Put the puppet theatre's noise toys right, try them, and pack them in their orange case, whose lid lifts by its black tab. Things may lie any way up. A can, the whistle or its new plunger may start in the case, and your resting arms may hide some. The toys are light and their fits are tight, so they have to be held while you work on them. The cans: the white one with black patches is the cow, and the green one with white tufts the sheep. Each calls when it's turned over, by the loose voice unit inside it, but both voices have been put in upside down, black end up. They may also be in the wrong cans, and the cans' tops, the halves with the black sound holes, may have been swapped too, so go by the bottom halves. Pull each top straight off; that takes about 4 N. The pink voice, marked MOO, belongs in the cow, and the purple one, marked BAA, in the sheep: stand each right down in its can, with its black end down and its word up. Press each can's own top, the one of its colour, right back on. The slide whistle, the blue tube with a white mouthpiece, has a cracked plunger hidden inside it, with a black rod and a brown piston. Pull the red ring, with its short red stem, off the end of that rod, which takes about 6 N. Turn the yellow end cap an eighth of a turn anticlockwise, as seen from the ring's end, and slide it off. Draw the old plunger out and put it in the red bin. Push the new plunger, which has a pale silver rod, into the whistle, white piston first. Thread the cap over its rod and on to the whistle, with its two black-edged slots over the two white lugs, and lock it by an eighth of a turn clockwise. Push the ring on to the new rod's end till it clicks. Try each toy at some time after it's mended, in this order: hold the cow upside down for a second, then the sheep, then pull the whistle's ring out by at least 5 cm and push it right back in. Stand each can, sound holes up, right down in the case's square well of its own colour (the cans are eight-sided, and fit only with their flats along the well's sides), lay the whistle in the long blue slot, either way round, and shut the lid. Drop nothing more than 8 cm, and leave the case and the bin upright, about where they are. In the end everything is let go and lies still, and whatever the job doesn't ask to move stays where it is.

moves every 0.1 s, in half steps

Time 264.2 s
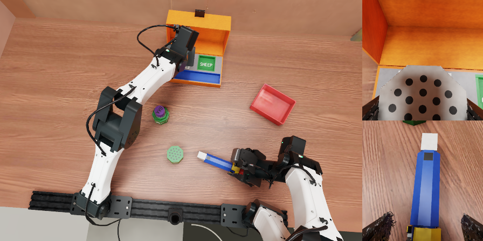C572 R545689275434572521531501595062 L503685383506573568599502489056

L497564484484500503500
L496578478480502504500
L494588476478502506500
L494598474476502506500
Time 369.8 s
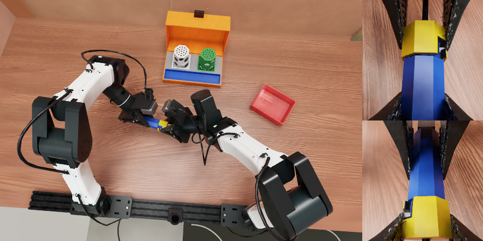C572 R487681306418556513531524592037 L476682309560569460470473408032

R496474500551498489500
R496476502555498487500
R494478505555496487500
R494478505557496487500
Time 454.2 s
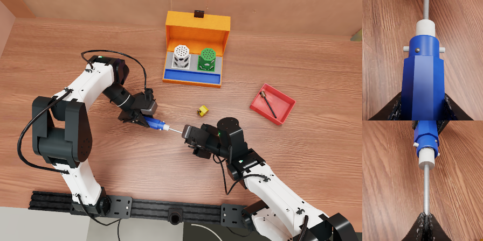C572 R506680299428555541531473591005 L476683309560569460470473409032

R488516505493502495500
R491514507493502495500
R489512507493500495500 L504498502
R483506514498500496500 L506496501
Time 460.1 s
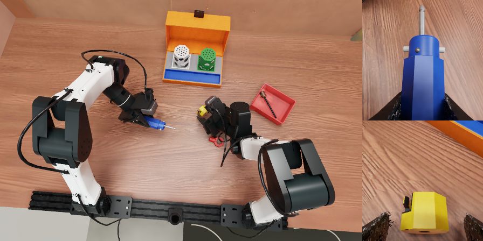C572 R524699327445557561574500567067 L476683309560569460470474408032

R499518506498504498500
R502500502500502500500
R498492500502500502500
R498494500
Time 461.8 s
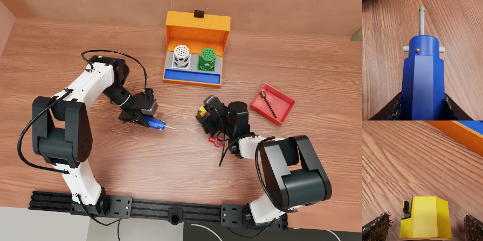C572 R524699327445557562575500566066 L476683309560569460470474408032

R500496498500500500495
R500498498500500500494
R500498498500500500494
R502500498500500500494
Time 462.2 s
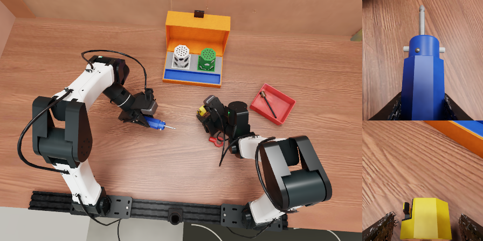C572 R524699327445557562575500567057 L476683309560569460470474408032

R502500498500500500494
R502500498500500500494
R502500498500500500494
R502500498500500500494
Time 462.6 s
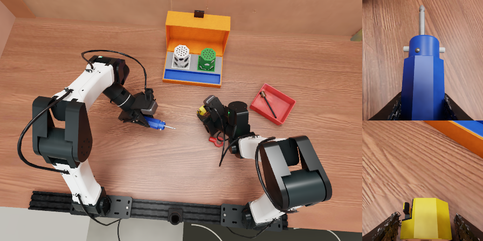C572 R524699327445557562575500567048 L476683309560569460470473408032

R502500498500500500494
R500500498500500500494
R502500498500500500494
R502500498500500500494
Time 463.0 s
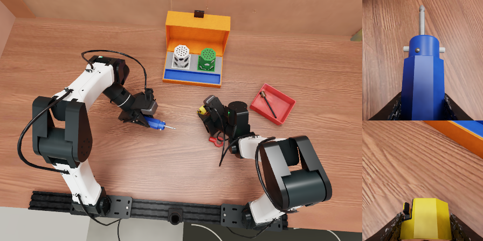C572 R524699327445556562575500567041 L476683309560569460470473409032

R502500498500500500494
R502500498498500500494
R502500498498500500494
R500500498498500500495
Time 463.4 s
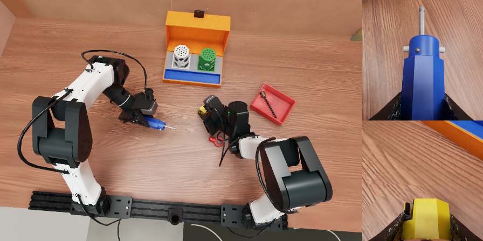C572 R524699327445556562575499567037 L476683309560569460470473409032

R500502496498498500495
R500472496500498498507
R499442494502496496500
R489434463515482489500
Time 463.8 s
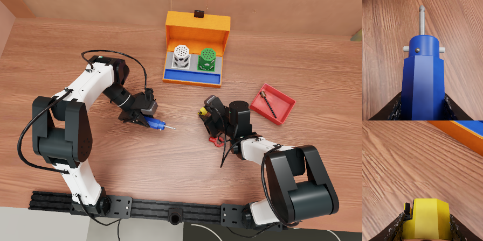C572 R524696325445559559575502567037 L476683309560569460470473409032

R478444434526466478500
R465474397531448467500
R459496379536438459500
R460496385544438456500
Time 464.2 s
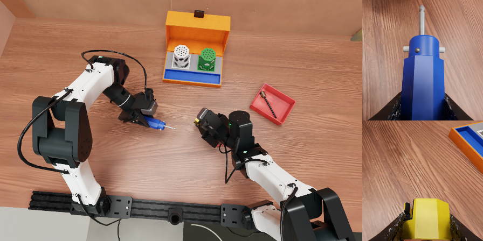C572 R518685311438555557554478581037 L476683309560569460470473409032

R462494391548438456500
R456490432541452466500
R448486475532466477500
R450500502517484484500
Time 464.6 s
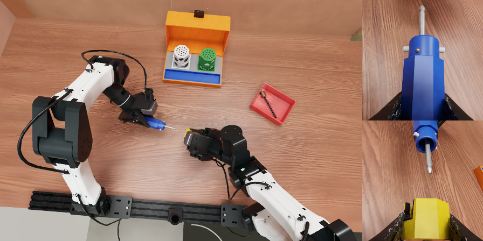C572 R510681299431552551529456585037 L476683309560569460470473409032

R456500522509496489500
R474502526503502492500
R492504521501504494500
R501504514502504496500
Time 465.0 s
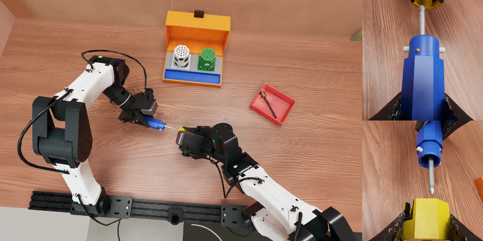C572 R504680301430552550524452584037 L476683309560569460470473409032

R501504512
R501506510
R501506510
R501506510
R501506510
R501506510
R501506510
R501506510
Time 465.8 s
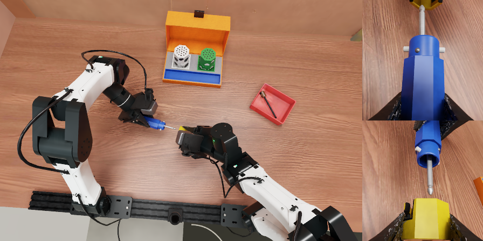C572 R504681301431552550525452584037 L476683309560569460470473409032

R501504508
R501502506
hold
hold
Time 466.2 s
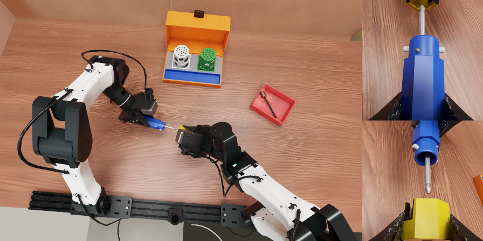C572 R504681302432552551525451584037 L476683309560569460470473409032

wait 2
R488500505502502500500
R479500510
R471500511500504500500
R469500511500506502500
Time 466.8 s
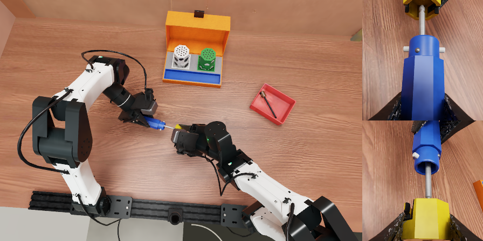C572 R500681303432552551524450583037 L476683309560569460470473409032

R469498511500506504500
R471500511498508504500
R485502507496506502500
R494500505496506502500
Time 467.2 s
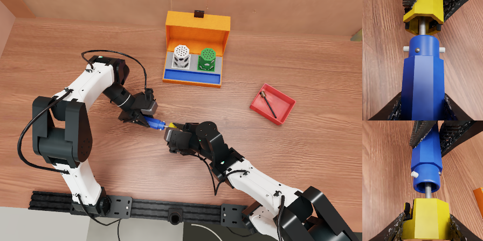C572 R496681304432551552525449582037 L476683309560569460470473409032

R500500502
R498500498496502502500
hold
hold
hold
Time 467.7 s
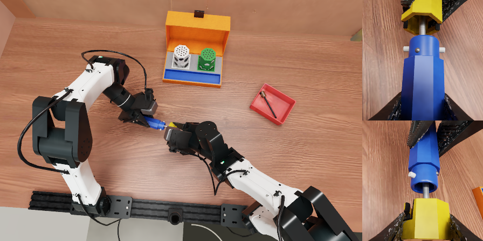C572 R496681304432551553526449582037 L476683309560569460470473409032

hold
R496502496
R496500496498498502500
hold
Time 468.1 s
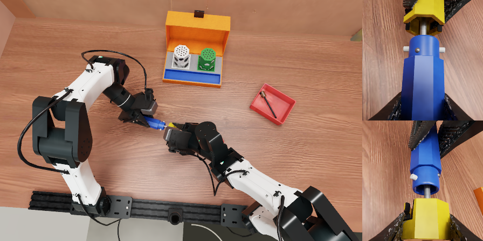C572 R495681304432551553527450583037 L476683309560569460470473409032

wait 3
R492502503500500500500
R487500507
R479500508
R479498508
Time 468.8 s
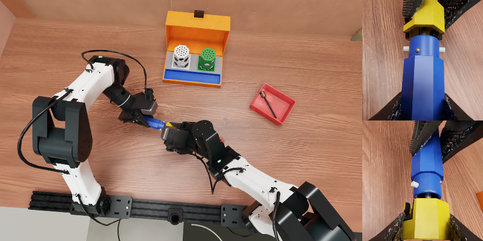C572 R492681305431551551526451583037 L476683309560569460470473409032

R479498510
R481498512
R479498512
R479500510
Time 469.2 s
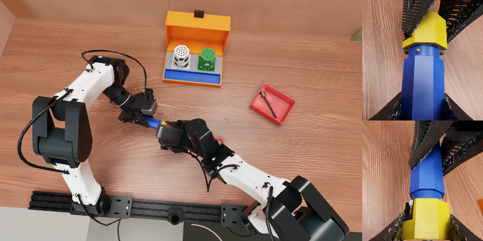C572 R489681306431551551526451583037 L476683309560569460470473409032

R481500512
R481500512
R487500507
R493498507 L504498500
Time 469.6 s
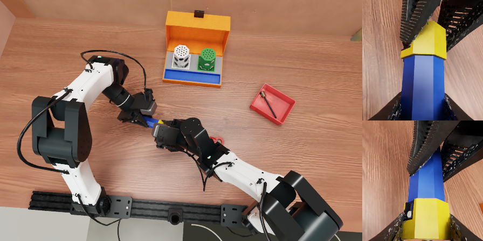C572 R486681307431552551526451584037 L475683309559570460470473409032

R494496505 L506496499
R494496503 L506496499
R494496503 L508496499
R494496503 L508496499
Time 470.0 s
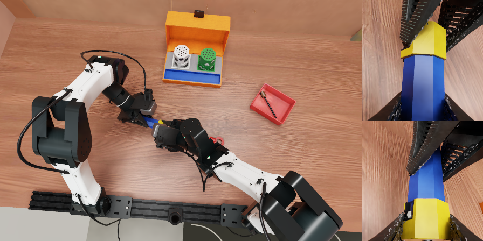C572 R486681307432552552526451583037 L475683309559570460470473409032

R494494503 L508496499
R494494503 L508496499
R494494503 L508496499
R494494503 L508496499
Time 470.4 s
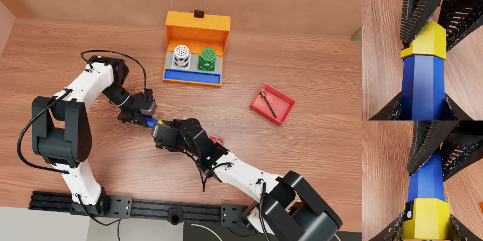C572 R486682307432552552526451583037 L475683309559570460470473409032

R494494503 L508496499
R494494503 L508496499
R494494503 L508496499
R494494503 L506496499
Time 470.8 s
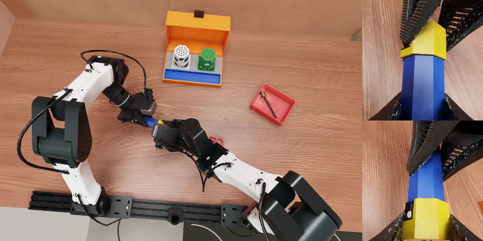C572 R486682307433552553527451583037 L475683310559570460470473408032

R494494501 L506496499
R494494501 L506496499
R496494500 L508496499
R492498503 L508496499
R488500503500500500500 L508496499
R495500510486502505500 L508494497
R503498516475504508500 L510494497
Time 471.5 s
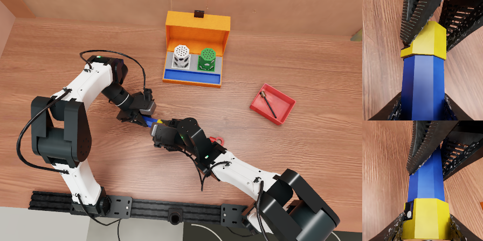C572 R485682307433554551527453584037 L474684310558571461470474408032

R505496514465504515500 L514492495
R505494510460502520500 L516492495497500494490
R503494508456502520500 L516490495497502494490
R503494508456502520500 L516490495497502494490
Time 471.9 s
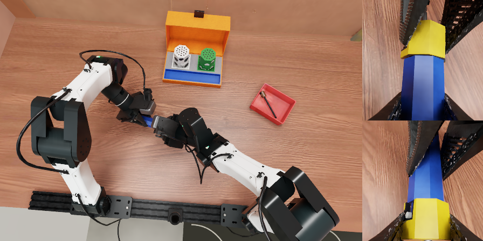C572 R485682307430559539529474592037 L474684310558572461471474408032

R503494506456504522500 L516492495497502494490
R505494506454504522500 L516490495499502494490
R505494506454504520500 L516490495499502494490
R505494506454504520500 L516490495497502494490
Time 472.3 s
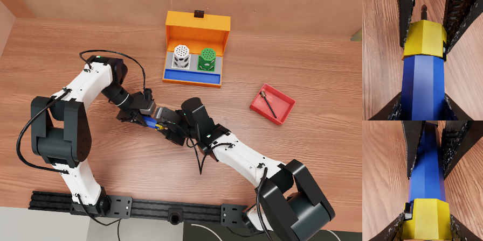C572 R485682307425561525531499595037 L474684310558571461471474408032

R505494506456504520500 L513492493497502494490
R505494506456502520500 L514492495499502494490
R505494506458502520500 L516490495497502494490
R504492504460502520500 L515490493497502494490
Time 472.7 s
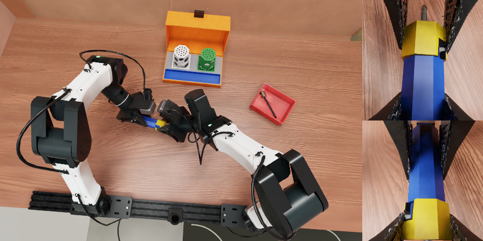C572 R485682307420559512531524592037 L474684310558572461471474408032

R504492504471504513500 L516490495499502494490
R505492506485502507500 L516490495497502494490
R503490492498498504500 L516490495497502494490
R502488478506496503500 L516490495499502492490
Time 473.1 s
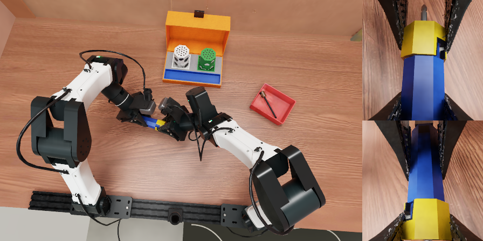C572 R485682307419558508531531590037 L474684310558571461471473408032

R506490479510496501500 L516492495499502492490
R510490481512496499500 L516492495499502492490
R508492481510496499500 L514492495499502494490
R506494479508496501500 L512494495
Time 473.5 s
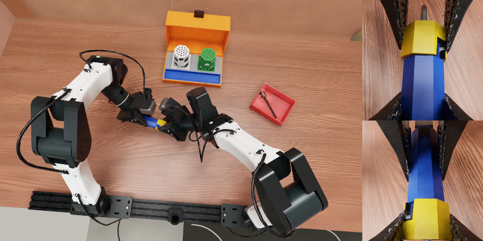C572 R485682307419558511532528591037 L475683310559570461471474408032

R503498486504496502500 L509494493
R497500494500498502500 L509494493
R497500494 L509494493
R497500494 L509494493
R497500494 L509494493
R497500494 L509494493
R497500494 L510496495
R497500494 L510496495
R497500494 L509494493
R497500494 L510494495
R497500494 L510496495
R497500494 L510494495
R497500494 L510494495
R497500494 L509496493
R497500494 L510496495
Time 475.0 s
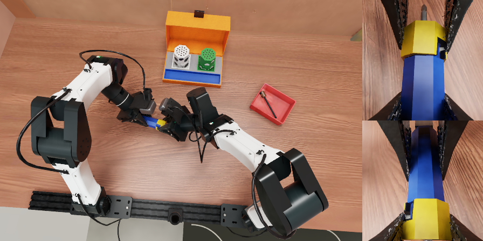C572 R485682307419558511532527591037 L475683310559570461471474408032

R497500494500496502528 L509494493
R497500494500496502528 L509494493
R503504492498498500514
R507508491 L486502505503502506490
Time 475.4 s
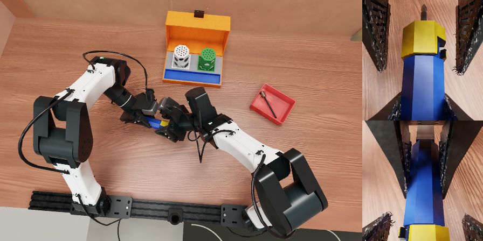C572 R484680308418556511530526592064 L478682309562567459469473409032

R507510491 L486504505503502506490
R509510491 L487504507505502506490
R537482493498502498500 L487504507505502506490
R566454496498504498500 L487504507505502506490
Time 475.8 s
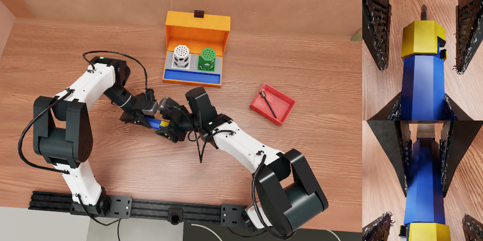C572 R486680306419558510531528591064 L478682309563566459469473409032

R602444493504504496500 L487504507505502506490
R625436503516502499500 L485506507505502508490
R636470494522496494500 L485506507505502510490
R641506485525492490500 L485506507505502510490
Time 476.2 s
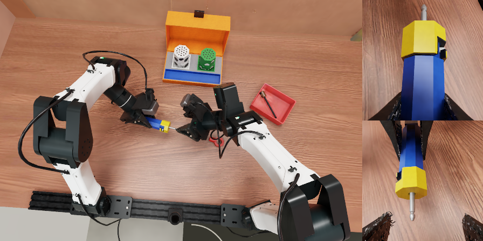C572 R502674307422561514537527589064 L478682309563566459469473409032

R642528469525488490500 L485506507505502510490
R644542453523486490500 L485506507505502510490
R639548437522486494500 L485506507505502510490
R635548432522484498500 L485506507505502510490
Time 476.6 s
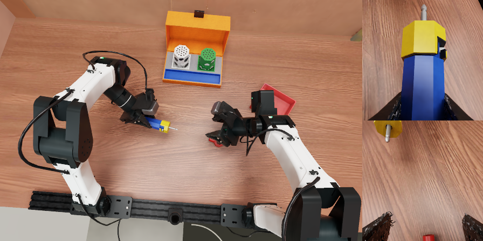C572 R530680304427566519539518590064 L478682309562567459469473409032

R628538424526486504500 L487506507505502508490
R622528423535486509500 L489504507503500506490
R579538439535484509500 L493500507
R538546458537480507500 L495500507
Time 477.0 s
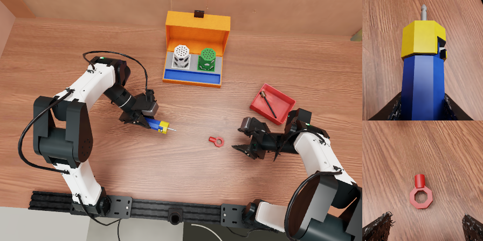C572 R549684297427563525539510592064 L477683308560568459469473409032

R496548474525482506500 L495500507
R478548484512490505500 L495498507
R474532480501496508500 L497498506
R475518470491500511500 L497498506
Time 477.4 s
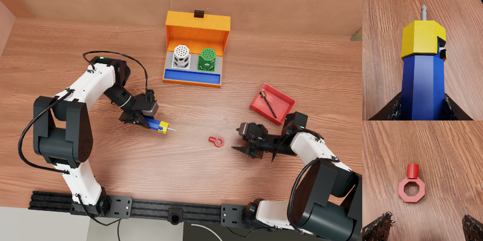C572 R550691298426562527531495595064 L477683308560568459469473409032

R483510467489502511500 L497498506
R485508469491504511500 L497498508
R485508469491502511500 L497498508
R485506469489502511500 L497498506
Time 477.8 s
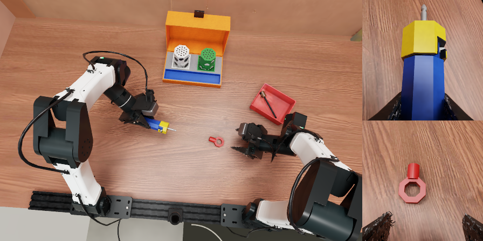C572 R550691298426562527531495595064 L477683308560568459469473409032

R485506469491502511500 L497498506
R485506471491502511500 L497498506
R485506471491502511500 L499498506
R485506469491502511500 L499498506
R485506469491502511500 L499498506
R485506469491502511500 L499498506
R485506469491502511500 L499498506
R485506469491502511500 L498498504
R490504477493502509500 L498498504
R493500487495502507500
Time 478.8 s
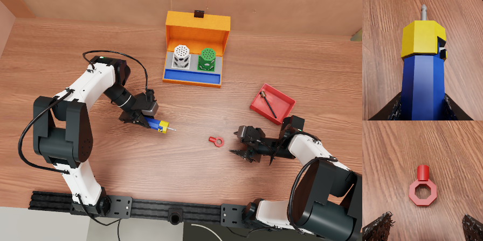C572 R548692295424560525531499595064 L477683309560569459469473409032

R497498494
R497500494
R499500494
R499500494
R499500494
R499502494
R499502494
R500502496
R500500496
R500500496
R500500496
R490512497
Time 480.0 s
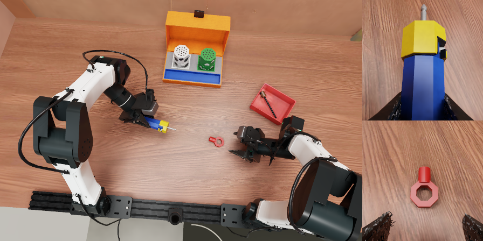C572 R548692295424559525531500595064 L477683309560569459469473409032

R478524498
R470530503
R464530503492502503500
R464530503490502505500
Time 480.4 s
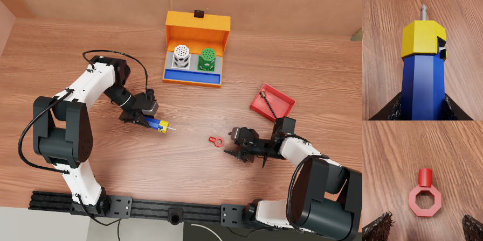C572 R543697296424559526530497595064 L477683309560569459469473409032

R466530503490504505500
R472532502490504501500
R476532502490506497500
R486524501490506497500
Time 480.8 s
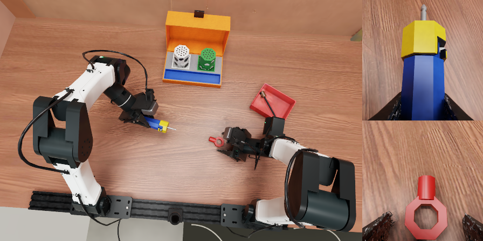C572 R539701297424559526530498595064 L477683309560569459469473409032

R496518496490506497500
R500508500494504499500
R499500506498502502500
R499500506
